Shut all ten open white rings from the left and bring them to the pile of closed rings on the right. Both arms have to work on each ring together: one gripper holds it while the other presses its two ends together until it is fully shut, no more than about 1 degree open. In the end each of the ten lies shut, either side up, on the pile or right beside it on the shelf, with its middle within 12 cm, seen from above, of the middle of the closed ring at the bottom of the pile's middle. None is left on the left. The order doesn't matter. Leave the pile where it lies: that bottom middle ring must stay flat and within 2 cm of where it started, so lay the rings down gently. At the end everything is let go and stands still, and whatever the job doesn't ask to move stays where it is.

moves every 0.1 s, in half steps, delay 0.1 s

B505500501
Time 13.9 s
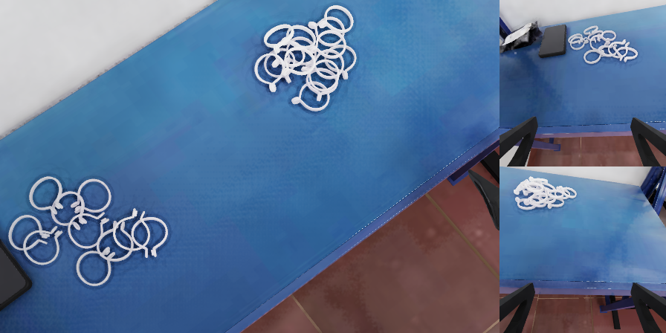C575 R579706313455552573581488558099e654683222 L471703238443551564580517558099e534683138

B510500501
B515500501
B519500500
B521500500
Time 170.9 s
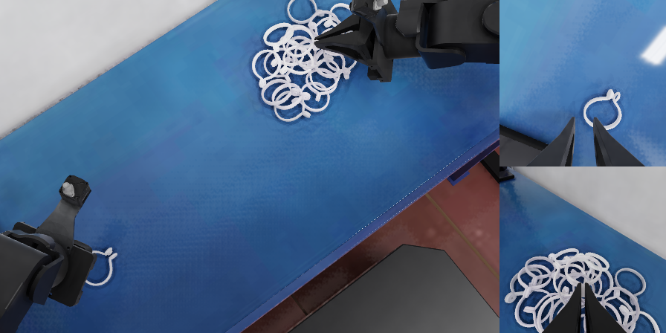C575 R522710354413547517519500598003e629662314 L442717279510598519592498461019e442644197

R529488544498514499498 L498510496
R529494539503508500498 L501506498
R529500539 L502502501
R531506538
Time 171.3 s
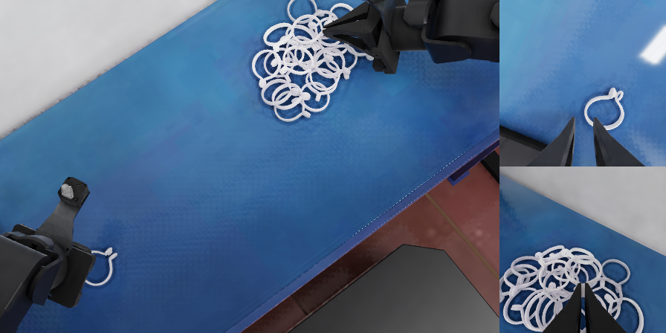C575 R524711357414547520524502597003e630663313 L442717279510598519592498461019e442644197

R529502539
R524498535
R519494534
R517490535
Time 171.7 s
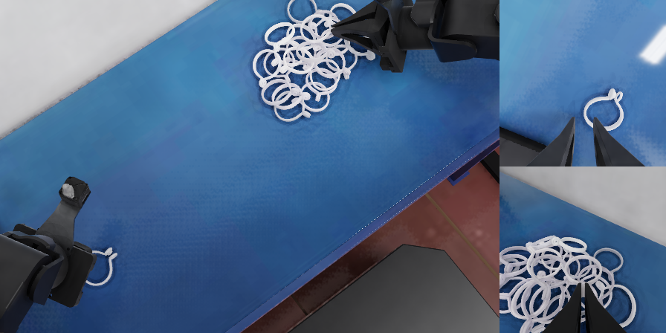C575 R527714359415548521525503597003e630662314 L442718279510598518592498461019e442644198

R514492531
R514494528
R512490524
R510488523
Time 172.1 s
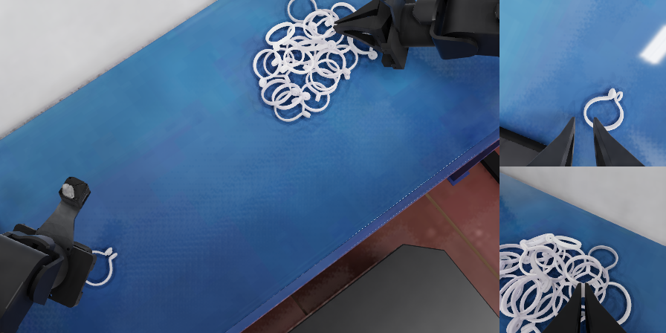C575 R528715361415547521525502597003e630662314 L442718279510598518592498461019e442644198

R509488522
R509488522
R509488522
R508488519
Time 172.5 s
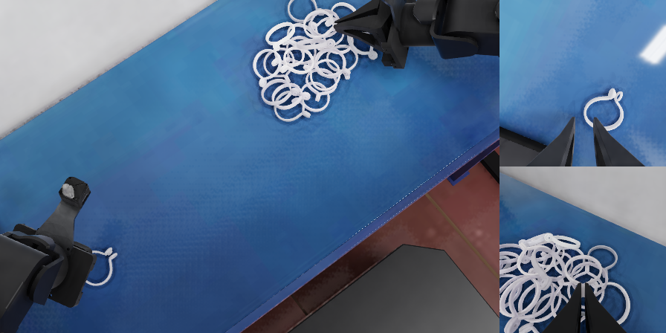C575 R528715362415547522526502597003e630662315 L442718279510598518592498461019e442644198

R508488516
R503492510
R499494502
R497498498
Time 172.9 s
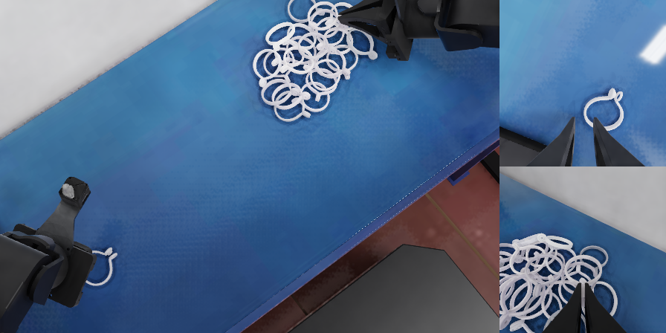C575 R529714364415548523526500597003e631661315 L442718279510598518592498461019e442644198

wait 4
R500498500500500500516 L503508500502502501500
R500498500500500500516 L506514502502506501500
R500498500500500500514 L508520503
L506526505
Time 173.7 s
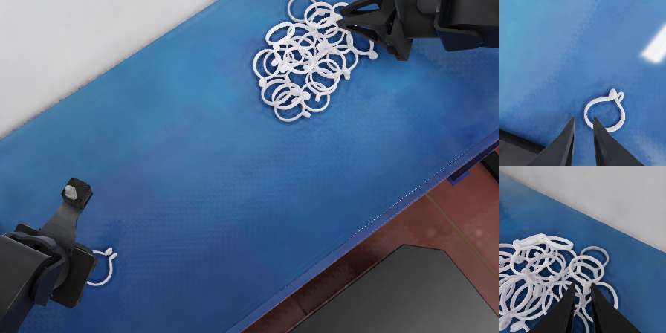C575 R529714364415548523526500597018e631661316 L442719279509598519591499459019e442644198

R506492499 L504520505
R510486497 L502514501
R518474496 L500508500
R526470492
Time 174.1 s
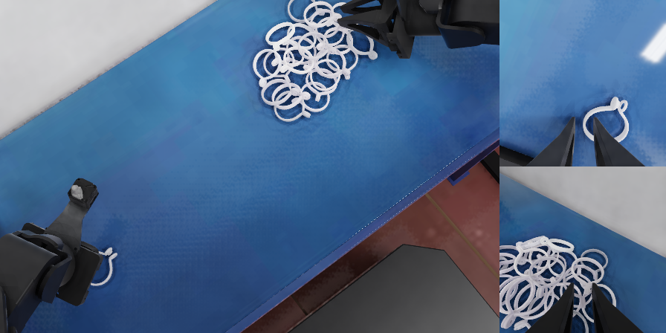C575 R531710362415548521524500597018e633659316 L442722279510598519591499459019e443645200

R514474481503494502523 L502502501500500500481
R499476472506490505523 L503502502500500500481
R479484457508484503513 L503502502500500500493
R475490444508482503500
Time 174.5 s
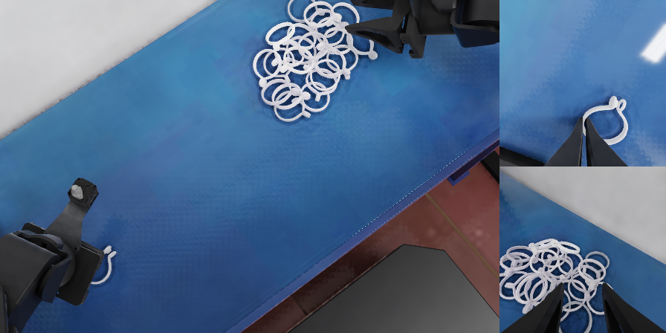C575 R530705358413545518518495598040e636658315 L443722280510598519591499459003e443645200

R471492441509480504500
R467494433509478504500
R466496432509478502500 L503494500
R463492430508478503500 L503488500
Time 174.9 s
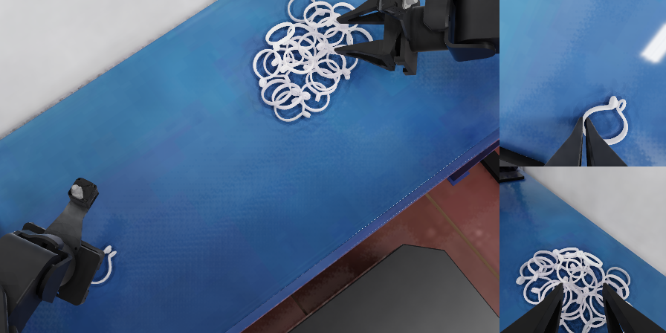C575 R526704349411544510505487599040e636658315 L443722280510598518591499459003e443645200

R460490430508476506500 L502468501
R454490431510476507500 L500448503
R452488434508478506500 L519440522509508504498
R446482432507478508500 L528440533514512511498
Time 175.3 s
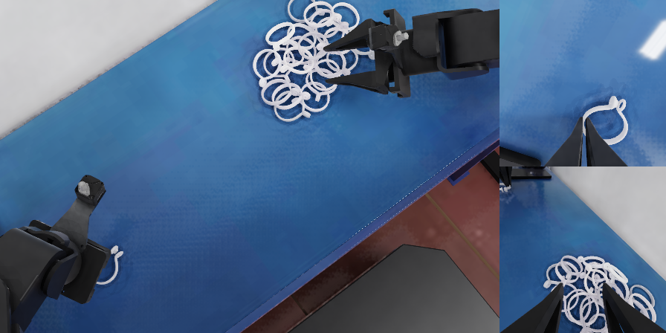C575 R520703337409542499489479597040e634659316 L447717281510598518590499457003e442645200

R457484451504484508500 L524454528514512508498
R462488454502486507500 L536460532514512505498
R462492454506484505500 L541466538513512510498
R460488450505484506500 L551466543514514508498
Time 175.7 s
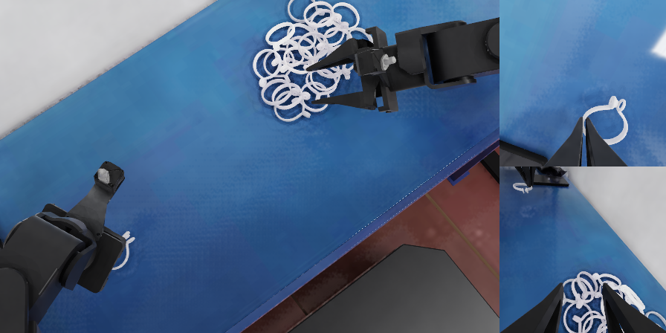C575 R516702331409542493481474595040e631660317 L451712285505597523588507452003e443646200

R457486448504484508500 L565468551515516506498
R458488446505484506500 L563470549514516508498
R459490452504484505500 L562474541512516507498
R457486451505484506500 L563474542512518507498
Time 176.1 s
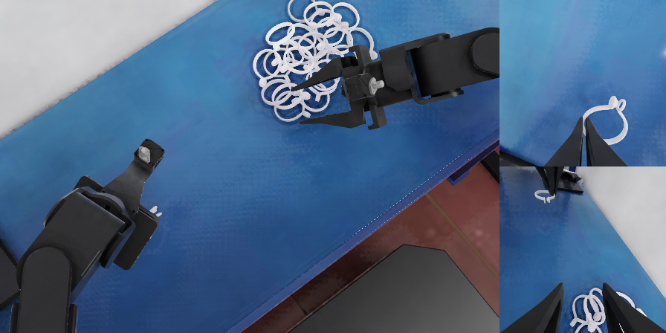C575 R511700323410540485471469590040e627661317 L463709295502595530582516444003e445649206

R457488453505484506500e466518495 L562472544514518508498
R460488453504486505500 L558472543512514507498e519520529
R458490459501490506500 L560470547514514505498e519520532
R462490464501492506500 L555472543514514505498
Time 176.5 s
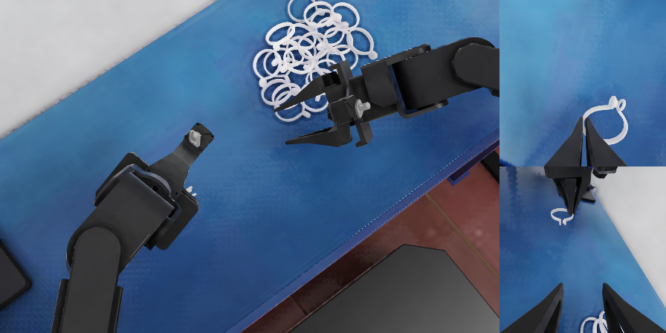C575 R506700317410540480465465587040e623662317 L472707302500594535576523439003e448652210

R464494468500494503500 L547474535511512506498
R469498472 L534480525509510504498
R471498479 L529480524509508504498
R476500485 L520478523509508504498
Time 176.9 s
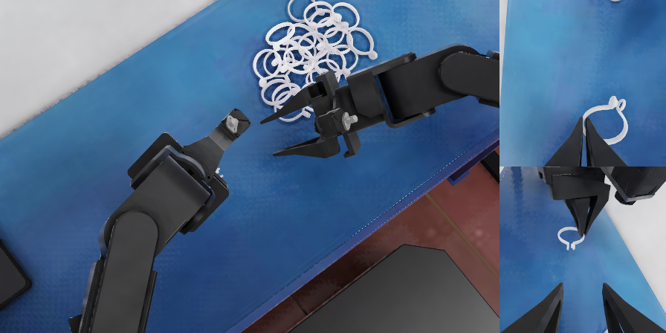C575 R503699314411539478463464586040e620663317 L479705306499592539572528436003e451655215

R477500488 L523478522508508503498
R478502489 L518478519508506503498
R480506490 L517480518508506503498
R482506491 L514480515506506502498
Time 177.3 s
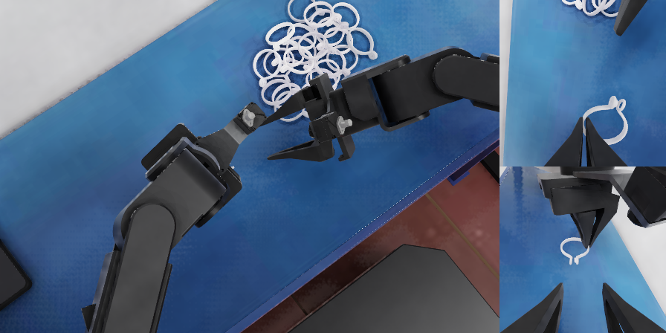C575 R502699313411539477462464585040e619664317 L482704309499591542569531435003e452655217

R482506491 L514480515506504502498
R480504490 L515480516506504502498
R482504491 L512482511506504502498
R483502490 L507484508506504502498
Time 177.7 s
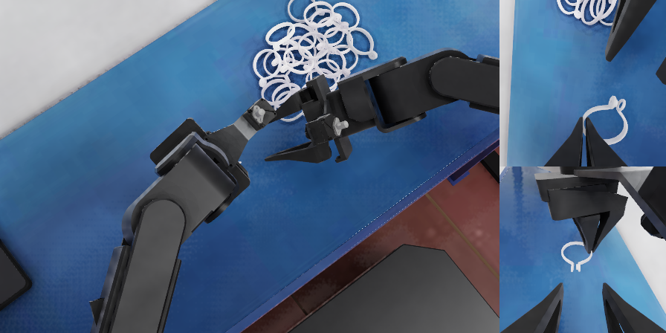C575 R501700313411539477462464585040e618664317 L485704311499590543568532434003e453656219

R485502494 L501484506
R485502494 L501484506
R485502494 L501484506
R486502492 L501484506
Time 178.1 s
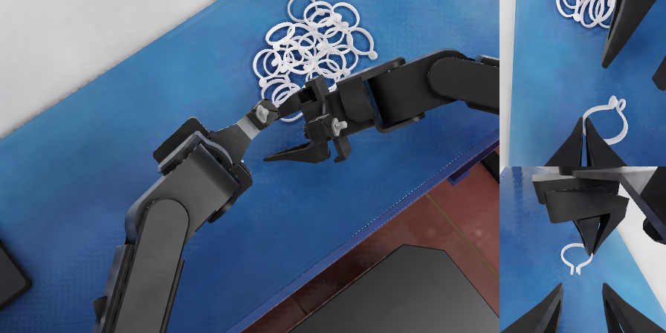C575 R500700313411539477462464586040e618665317 L485703311499590544567533434003e453656219

R490500493 L498488503
R497502498 L497494500
L497498498
hold
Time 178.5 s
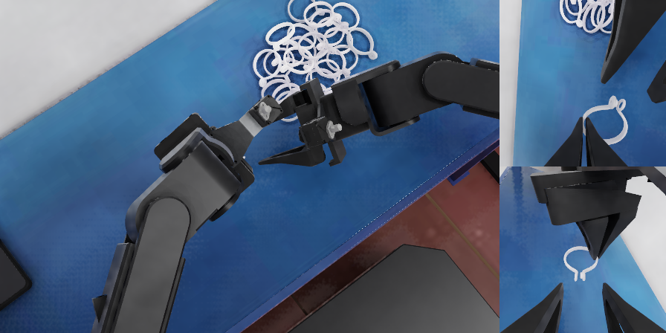C575 R499700312411538477462465586040e617665316 L485702312499589545567534434003e453655219

hold
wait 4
R492506497500498503500
R488510493499498504500
R490510493
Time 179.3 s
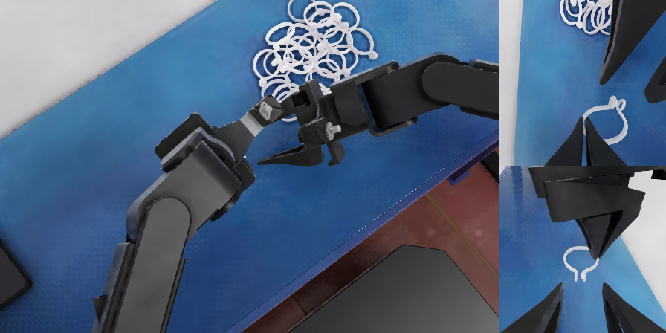C575 R498701311410537476463464585040e616666316 L485702312499589545567534434003e453655219

R491506496
R490506497
R485506496
R486504495
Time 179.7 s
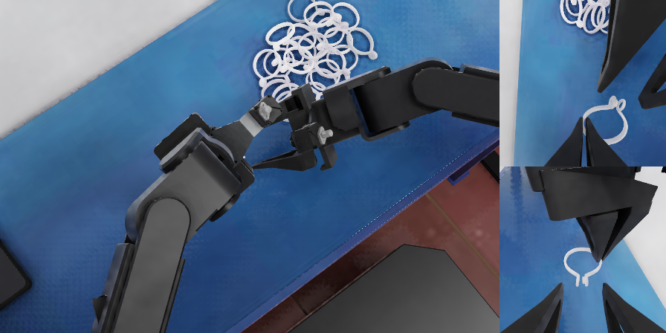C575 R495702310410537476462464586040e613667315 L485702312499589545567534434003e453655219

R490504497
R493504500
R496502499
hold
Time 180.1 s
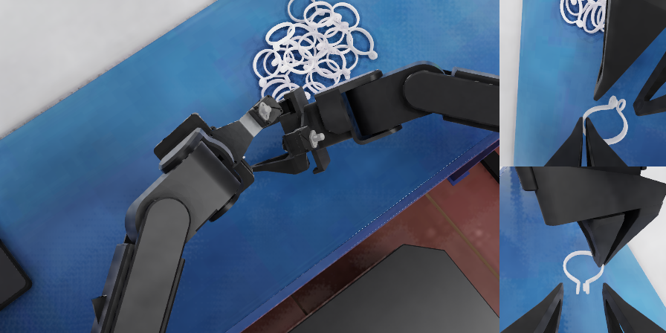C575 R494703310410537476462464586040e612667315 L485702312499589545567534434003e453655219

R497500500500500500460
R499500502500500500460
R500500500499500502475
R501500498500498500495
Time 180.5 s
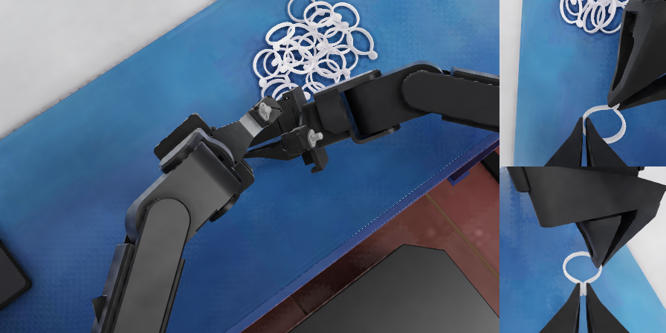C575 R494703311410537477463464586003e611667315 L485702312499589545566534434003e453655219

hold
hold
hold
hold
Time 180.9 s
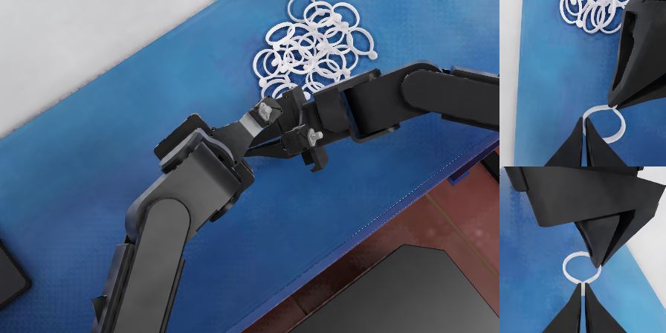C575 R494703311410537476463464586003e611667316 L485702312499589545566535434004e453655219

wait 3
L499500502500500500518
R500504500 L500500500500500500518
R500506503 L500496500500500500514
R498506509 L501490498
R497510510 L504484495
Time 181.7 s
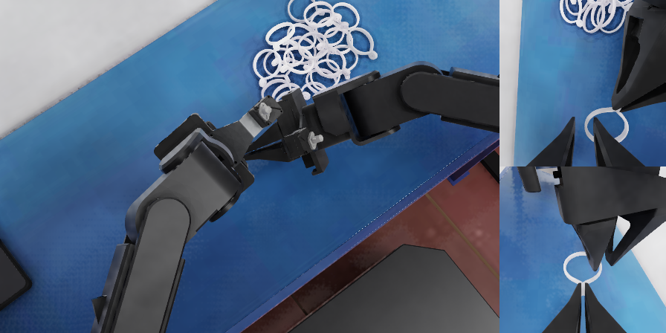C575 R494703310410537475461464585003e611667316 L485701311498589545566534434019e452655219

R498514513 L505480494
R516510522496510499498 L476482479
R535504533491516498498 L449484467501498498500
R547504540486526495498 L434490461501482496500
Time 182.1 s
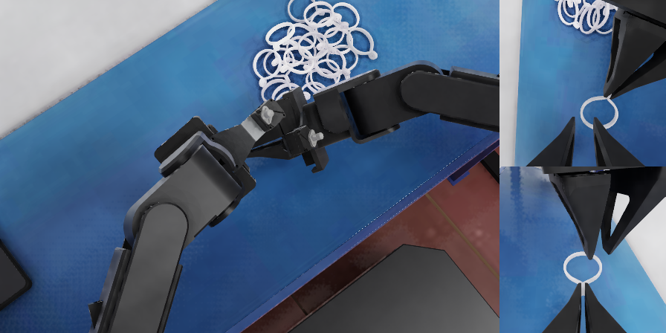C575 R495704311410536476464467587003e613667314 L482699308500590545566534433019e451654216

R555506553486534492498 L447496468503470490500
R549498554484538495498 L469504467505470484496
R545496551482538497498 L477516458502470481500
R546498549482536494498 L465514457502468484500
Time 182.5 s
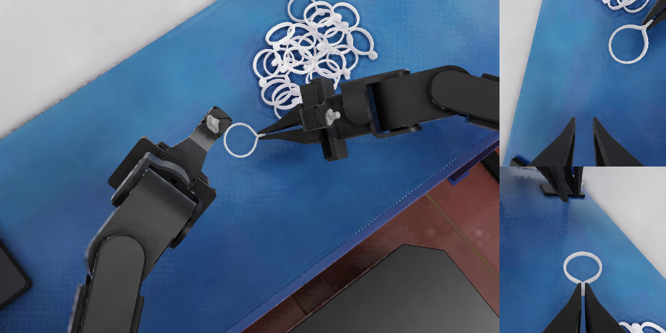C575 R503705320408540496487481597003e621669308 L471698302497588547584528453015e449654204

R548502553482536494498 L461510461504468485500
R545500556484538495498 L467510461502468484500
R547504555485538494498 L467512461502468484500
R544506548484536495498 L465512459502470484500
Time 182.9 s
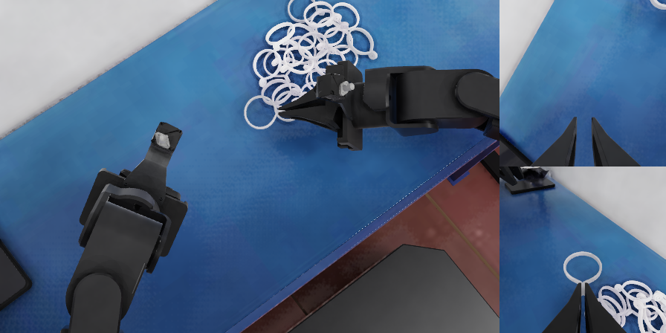C575 R511707329412545513511493599003e627671303 L463698295495587548595520474015e450655195

R538506543482534497498 L464514458502468484500
R535518541488522499498 L463512460504468485500
R525524534494512501498 L470512463504470485500
R520528527496508499498 L480510473500482490500e517514470
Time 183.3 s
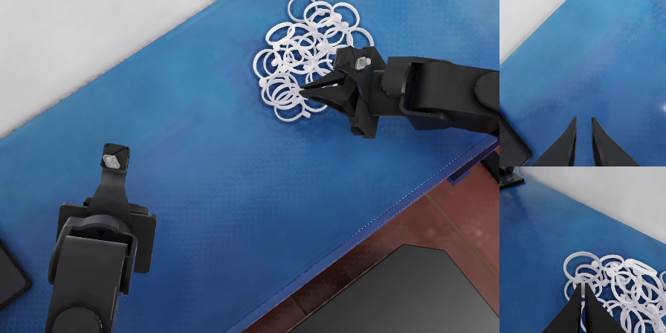C575 R515708334414547520522499597003e629672300 L456700290493587549599512494015e452656188

R516524522497506498498 L485508476499484492500
R511514516 L484508478502480491500
R510512513 L490512477501482488500
R509510512 L499514482500490490500
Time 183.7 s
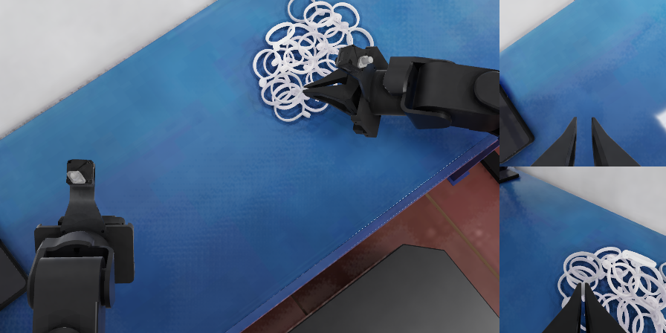C575 R517712335415548521523499597003e629672300 L452700286492587549600506506015e454658184

R509508512 L494508485502490494500
R507506510 L492510484500488493500
R507506510 L493512482499490494500
R507506510 L492512484499490494500
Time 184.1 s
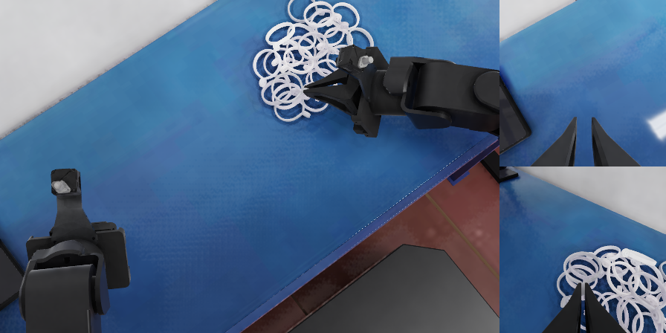C575 R517712335415548521523500597003e629672300 L450700285491586550599503513015e456659182

R507506510 L492512481499490494500
R506504509 L493512482499492494500
R504500505 L498512486498496496500
L498510489
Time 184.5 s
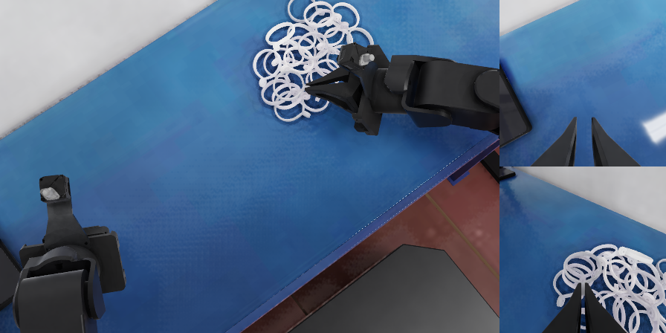C575 R517712337415548522524499597003e629672300 L449701284491586550599501516015e456659181

L500510490
L500510490
L500510490
L499508492
L499506494
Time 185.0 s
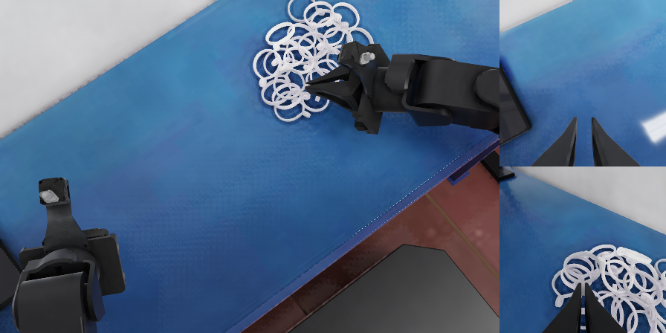C575 R517712337415548522525499597003e629672300 L449701283491587549599500517015e456659181

L500504497
L501504498
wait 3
R500500500500500500516
R500500500500500500516
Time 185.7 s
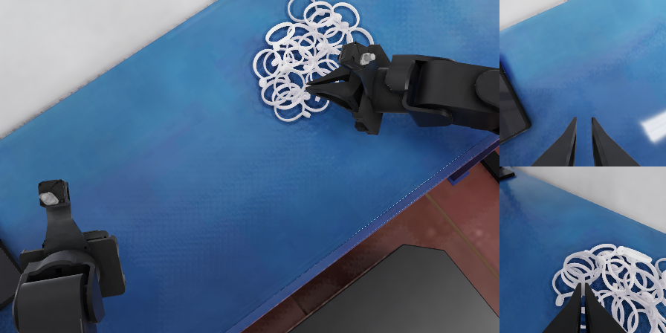C575 R518712337415548522525500597005e629672300 L449701283491587549599500517015e456659180

R500502500500500500514
hold
hold
hold
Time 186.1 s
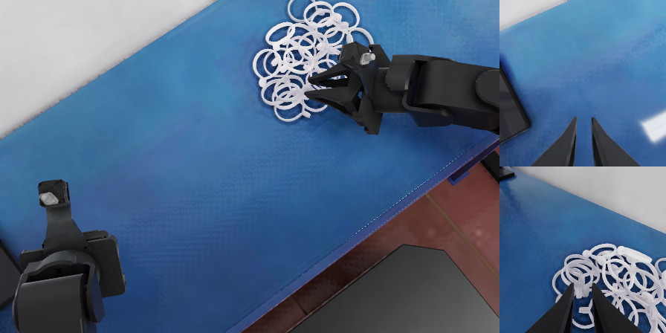C575 R518712336415548521525500597018e630672299 L449701283491587549599500517015e456659180

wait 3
R504492498
R510486497
R518470496
R526460499
R539460504503492492523
R545466503502486487523
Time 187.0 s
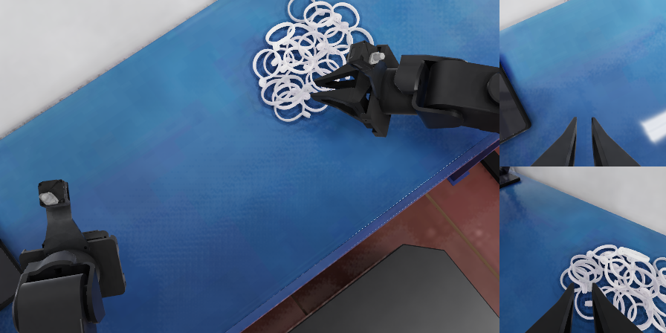C575 R522707334416551518522502598033e635669300 L449701283491587549599500517015e456659180

R546472509504484485513
R540480510504484485500
R533484512502486487500
R520484513503492492500
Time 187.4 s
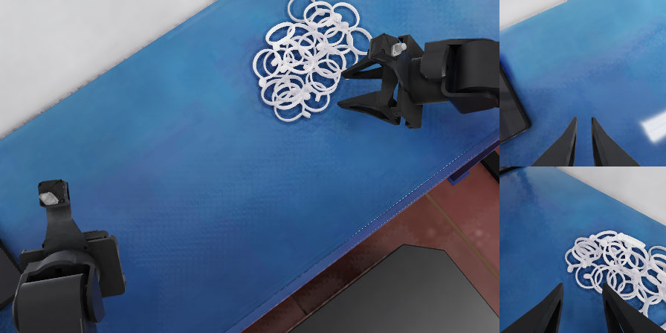C575 R530705334420559509513501599040e640664304 L449701283491587549599500517015e456659180

R517488510505492494500
R516492505502492494500
R517492510503492492500
R517490510503492492500
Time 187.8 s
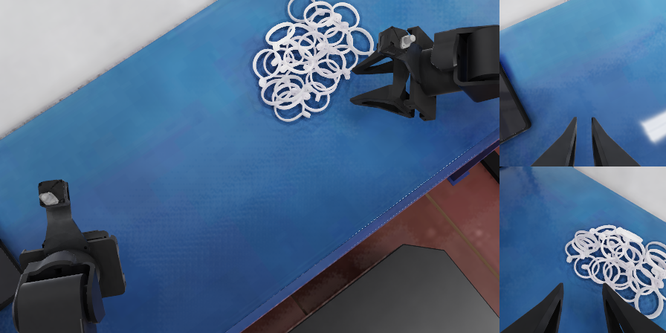C575 R533705335422562506509501600040e642661306 L449701283491587549599500517015e456659180

R516492509502492494500
R518496506503492492500
R512498504502496494500
R505496504
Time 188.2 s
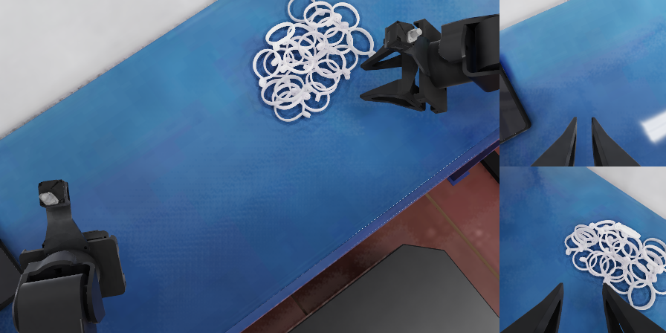C575 R535704336424564504506501600040e643659308 L449701283491587549599500517015e456659180

R500496500
R500496500
R500496500
R500496500
R500496503
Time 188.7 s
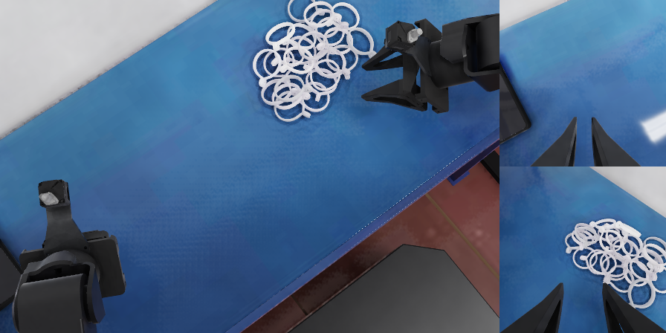C575 R535704335424565503505501600040e644659309 L449701283491587549599500517015e456659180

R502498504
hold
hold
hold
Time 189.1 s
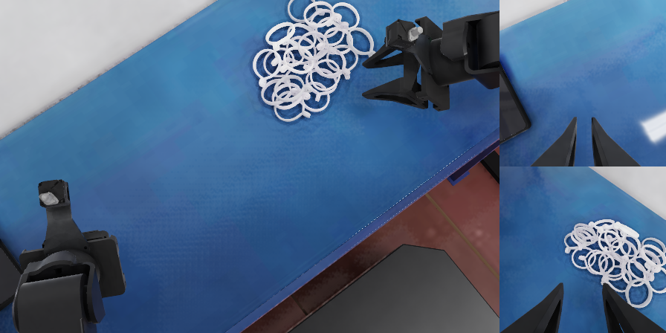C575 R535704336424565504505500600040e644658309 L449701283491587549599500517015e456659180

hold
hold
hold
hold
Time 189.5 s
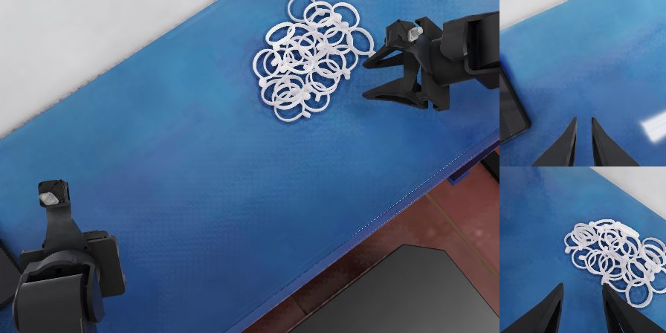C575 R535704336424565504505500600040e644658309 L449701283491587549599500517015e456659180

hold
hold
hold
hold
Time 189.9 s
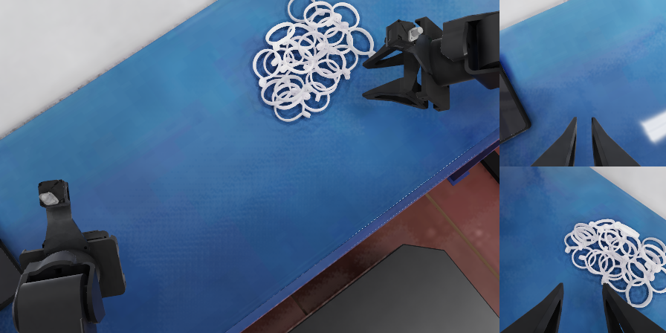C575 R535704336424565504505500600040e644658309 L449701283491587549599500517015e456659180

hold
hold
hold
hold
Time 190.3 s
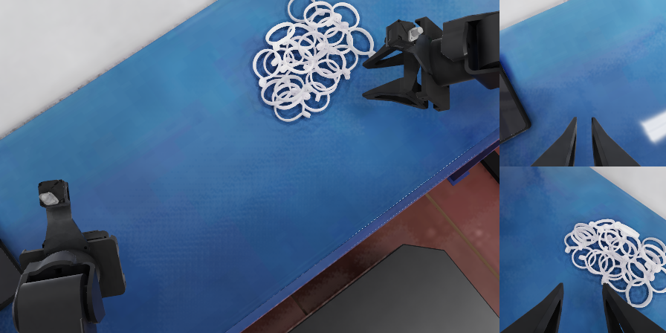C575 R535704336424565504505500600040e644658309 L449701283491587549599500517015e456659180

done
